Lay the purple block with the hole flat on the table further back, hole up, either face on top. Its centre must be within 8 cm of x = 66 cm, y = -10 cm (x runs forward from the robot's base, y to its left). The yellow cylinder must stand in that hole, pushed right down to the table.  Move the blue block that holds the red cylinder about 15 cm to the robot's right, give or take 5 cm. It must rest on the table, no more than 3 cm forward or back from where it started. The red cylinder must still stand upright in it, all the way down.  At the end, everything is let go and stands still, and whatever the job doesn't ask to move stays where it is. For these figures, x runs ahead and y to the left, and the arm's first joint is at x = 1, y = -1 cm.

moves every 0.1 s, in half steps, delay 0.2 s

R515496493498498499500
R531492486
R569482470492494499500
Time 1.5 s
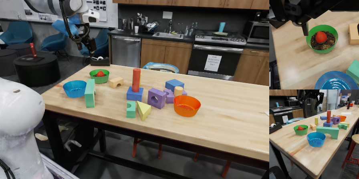C529 R440565453498596527424481562088e414472324

R601472452488490498500
R634458439484488496500
R650448430482486496500
R655444428481484495500
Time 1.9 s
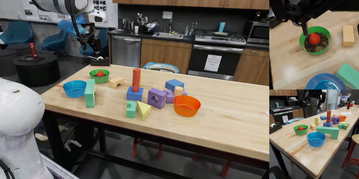C529 R449564450498597525422483561088e415472323

R655444428480482497500
R654446430480482497500
R655450434478482496500
R653454438478484496500
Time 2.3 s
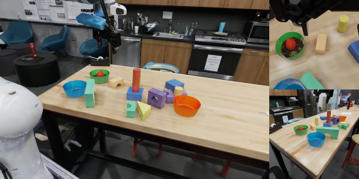C529 R472557439498599517418489557088e418472323

R653456440477484498500
R639462449479484499500
R623466456481486499500
R595474469485488499500
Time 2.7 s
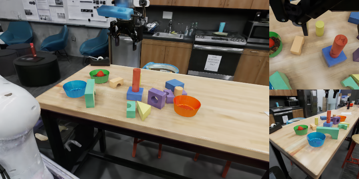C529 R494551428500600508414495552088e422471327

R570478479487492500500
R543484488489494500500
R524488492492496499500
R515490495494496500500
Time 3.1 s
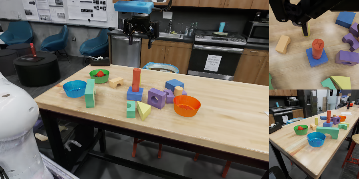C529 R507548423500600503412498548088e427472332

R511492493494496500500
R509492493496496500500
R509492493
R508494495
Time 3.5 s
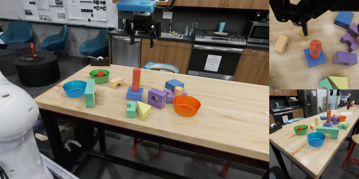C529 R508547423500600502412499547088e428472333

R507496494
R505500498
R503500499
hold
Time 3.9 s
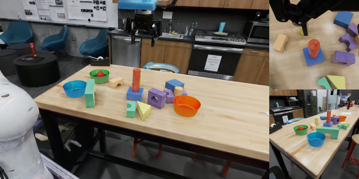C529 R509546423500600501411499546088e428472334

hold
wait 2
R506514496492502505500
R514526492484504509500
R535556487467510520500
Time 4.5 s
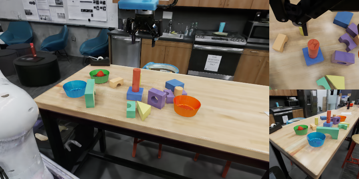C529 R509546422499600500411499546088e429472335

R554580486453514529500
R573604487439518537500
R587620490431520542500
R591618498433520541500
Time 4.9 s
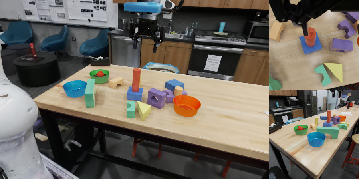C529 R512553417488598484413498549088e436476344

R588612503437518538500
R577594512449514528500
R571572522463510520500
R559564531478506509500
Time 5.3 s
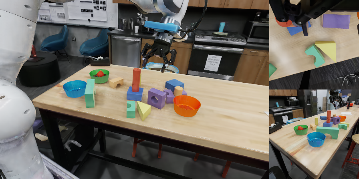C529 R520572411463581454419496558088e457493367

R545570528485504505500
R530566522491504501500
R517560517
R511538515
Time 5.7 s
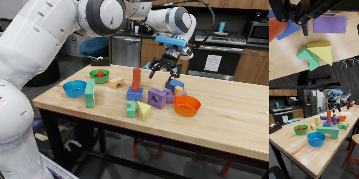C529 R527584412455570444421498561088e470514378

R506516513
R504500512
R502496511
R501496509
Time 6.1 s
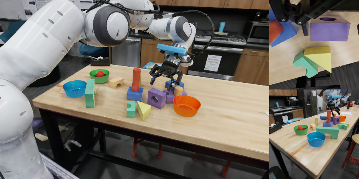C529 R529591413455568443421499561088e473521380

R499498508
R497500507
R498500506
R496502505
